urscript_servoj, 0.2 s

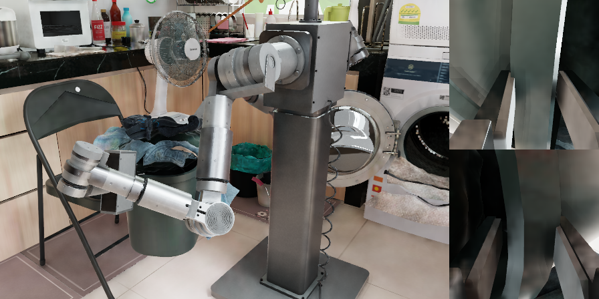R joints 145 -109 -145 -79 53 70 75, 268 261 612, 4 78 -62, 0 -62 -78, 24. L joints -74 -61 28 -102 -114 122 -22, 220 552 620, 33 -88 -34, 14 -31 94, 21. Camera -548 1217 1064, 55 -76 -34, -81 -59 0
servoj([2.5268, -1.9022, -2.5275, -1.3810, 0.9182, 1.2294, 1.3066]) # right
rq_move(179) # right
servoj([-1.2919, -1.0627, 0.4842, -1.7885, -1.9883, 2.1314, -0.3821]) # left
rq_move(188) # left

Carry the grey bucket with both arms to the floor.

servoj([2.5102, -1.9047, -2.5467, -1.3496, 0.9271, 1.1969, 1.2813]) # right
rq_move(199) # right
servoj([-1.2922, -1.0727, 0.4915, -1.7538, -1.9579, 2.1426, -0.3276]) # left
rq_move(207) # left
